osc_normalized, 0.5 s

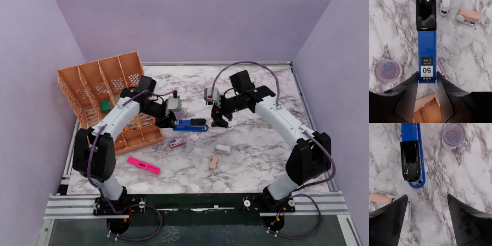R 314 -77 169, 9 72 -68, 99 -11 2, 65. L 303 79 144, -6 -83 -56, -100 6 2, 28. Camera -146 58 961, 48 -2 -88, -2 -100 2

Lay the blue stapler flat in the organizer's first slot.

[0.138, -0.359, -0.050, -0.155, 0.062, -0.353, -0.50, -0.010, 0.132, 0.157, 0.106, 0.080, 0.203, 1.00]
